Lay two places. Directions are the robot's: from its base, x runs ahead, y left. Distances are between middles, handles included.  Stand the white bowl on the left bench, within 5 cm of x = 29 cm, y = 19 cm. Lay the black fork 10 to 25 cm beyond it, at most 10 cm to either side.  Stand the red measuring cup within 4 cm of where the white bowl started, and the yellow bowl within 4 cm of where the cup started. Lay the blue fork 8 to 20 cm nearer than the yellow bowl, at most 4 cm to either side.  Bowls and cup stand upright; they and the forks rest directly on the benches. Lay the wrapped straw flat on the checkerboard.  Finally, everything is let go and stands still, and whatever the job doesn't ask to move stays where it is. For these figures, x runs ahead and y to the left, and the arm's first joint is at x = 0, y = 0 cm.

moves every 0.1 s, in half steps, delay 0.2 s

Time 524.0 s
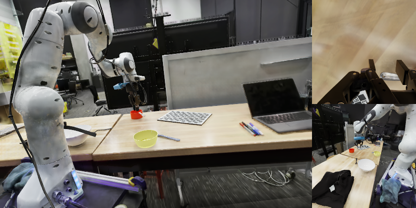C515 R458578520506599488454514588040e422456427

R509484419503498499505
R511486411501498498500
R510484428
R511484426
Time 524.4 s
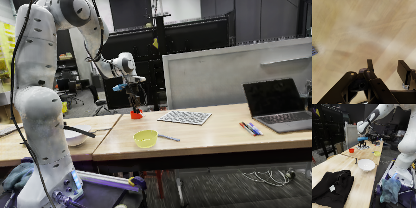C515 R460579507506599486455515588045e418452420

R512484424503500497500
R515484414
R514484429
R514482429505498497500
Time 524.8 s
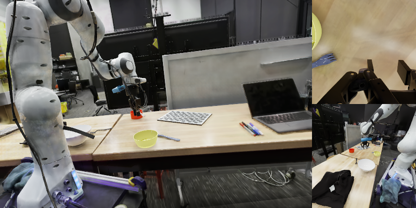C515 R462579494507598484455518587045e414449415

R515482425503498497500
R515484419
R513484433
R515486433505498497500
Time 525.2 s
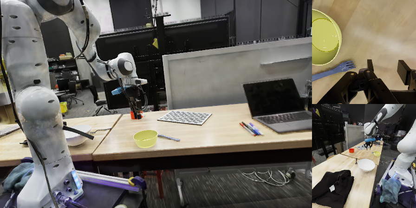C515 R463579483508598482455519587045e410446410

R514488437
R514490442503498497500
R513488458
R513494473505498497500
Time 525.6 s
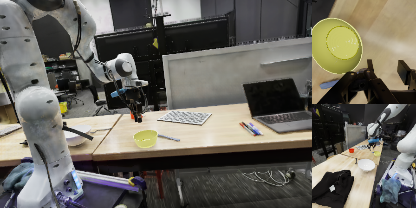C515 R465580470508598481455521587045e405444404

R514500483506498495500
R514504490506498495500
R515506492506498495500
R518502495504496495500
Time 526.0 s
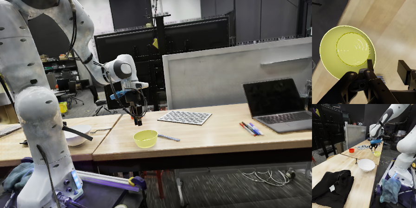C515 R466582463508598480456521587045e404444402

R520500496504496495500
R521500498504496495500
R521502500503496497500
R520500502
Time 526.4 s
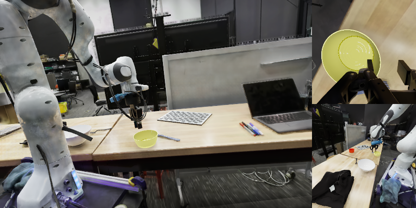C515 R466584461508598480456521587045e404444402

R519498506
R520496510503498497500
R519494514503498497500
R519492514503498497500
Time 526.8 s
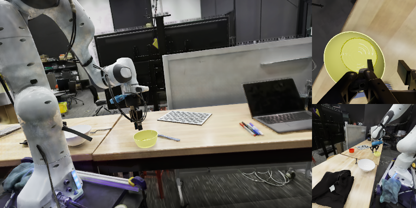C515 R466585459508598480456521587045e404444402

R518492516503498497500
R518492516503498497500
R517494514
R513494512
R508496509
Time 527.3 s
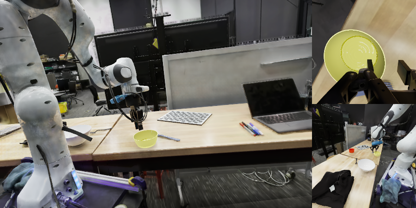C515 R467585459509598481455521587045e404444402

R504500508
hold
hold
hold
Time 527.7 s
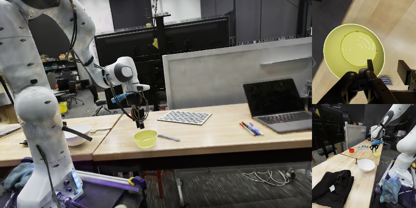C515 R468584460510598482455521587045e404444402

hold
hold
hold
hold
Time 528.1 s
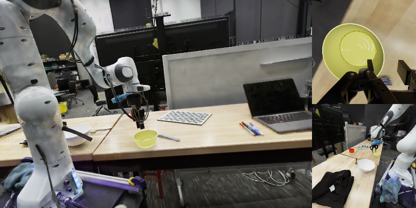C515 R468585461510598482455521587045e405444402

R500522494
R504544489
R504556487
R502560486
R499550489
R499536491
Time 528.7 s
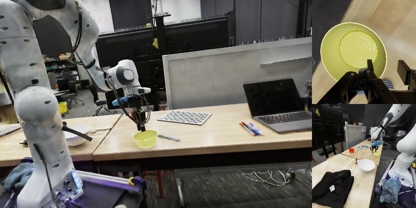C515 R469589460510598481454521586045e408445404

R498520493503504499460
R499510496503504499460
R499504496503504499460
R499502496503504499466
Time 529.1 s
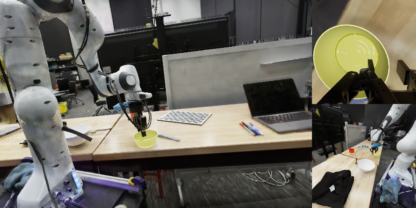C515 R469594459509598481453521586043e413446407

R497502495503504499476
R497502495503502499485
R497502495503502499493
R495502494501502498493
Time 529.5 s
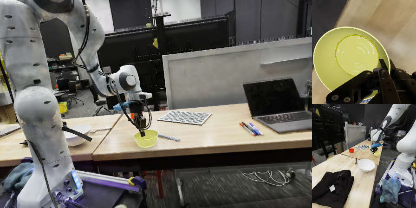C515 R470595459509598481454521586008e413446407

R495502494501502498493
R494502494
R494502494
R495502494
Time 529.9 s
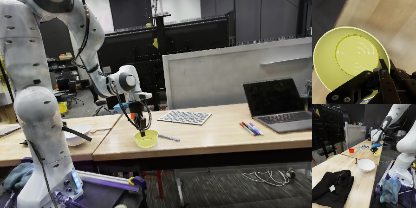C515 R470595459510598482455520587007e413446407

R495502496
R495480496
R496458499
R496424499
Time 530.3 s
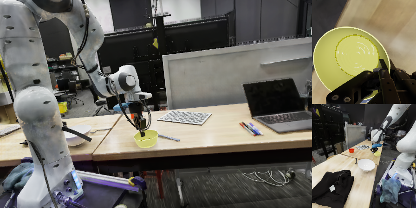C515 R470595459510598482455520587007e412446406

R499394502
R501404504
R499426508
R495454509
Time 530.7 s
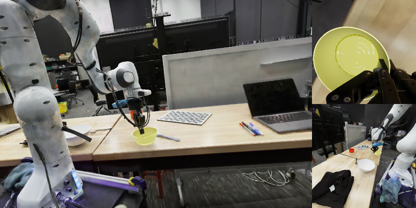C515 R469590457510598482457521588007e408445404

R493474510501496504493
R491482510500496506493
R492484512500496506493
R496482513
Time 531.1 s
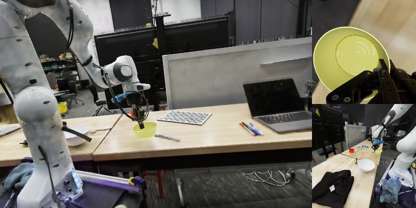C515 R470583457512598482457521588007e402443400

R500484513
R504488508
R505496504
R504500499
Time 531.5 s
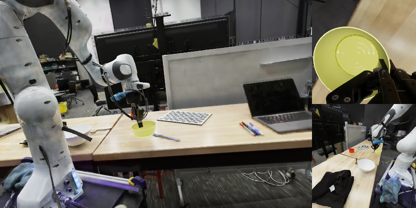C515 R469581458510598482455521587007e401443399

R503504499
R503504499
R500504500
R500504500
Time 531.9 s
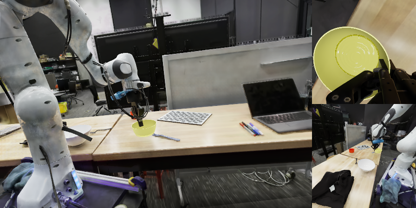C515 R469580458510598482455520587007e401443399

R499504502
R500504500
R500504500
hold
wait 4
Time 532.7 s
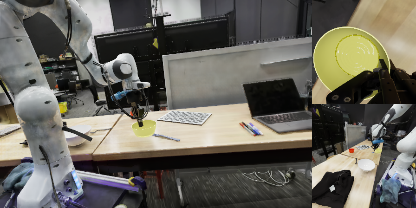C515 R469581458509598482455520587007e401443399

hold
R516496522
R531492541
R548492561
R559496573
R554502568
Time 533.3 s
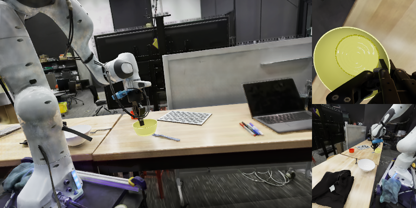C515 R471580461510598483455520587007e403444401

R558506569
R559508571
R564508577
R553508565
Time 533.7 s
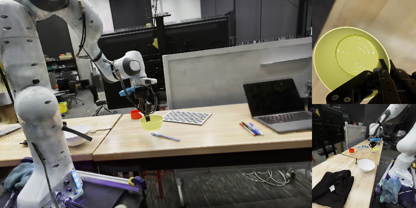C515 R479579471509598484454518587007e411446406

R554510568
R557512571
R562512576
R555512566
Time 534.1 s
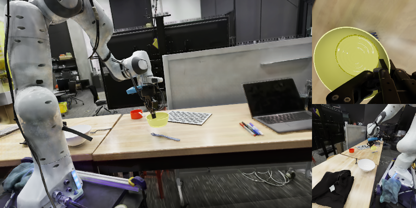C515 R486579481509598484454518587007e419449412

R555524566
R552532561
R549536557495502496493
R539544544495502496493
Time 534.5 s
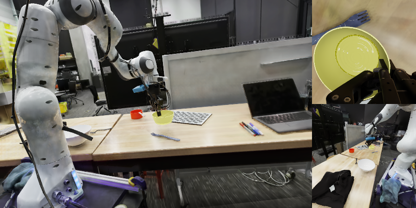C515 R494581490509598484454518587007e427454418

R527546527
R518546516
R514538509
R510530507
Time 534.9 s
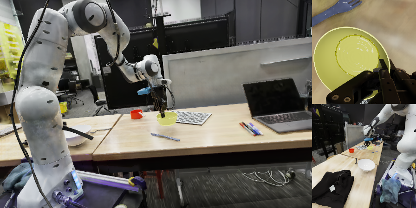C515 R498586496509598483453519586007e433459424

R508524507
R508522507
R506520506
R506520506
